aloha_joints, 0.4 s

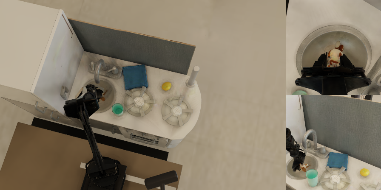R joints 30 47 20 -3 15 100, 295 161 4, 12 5 -99, 91 39 13, 29. Camera 30 -155 1368, 23 8 -97, 27 -96 -2
[0.521, 0.829, 0.341, -0.046, 0.267, 1.744, 0.51]

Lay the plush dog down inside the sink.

[0.512, 0.885, 0.299, -0.064, 0.248, 1.763, 0.00]
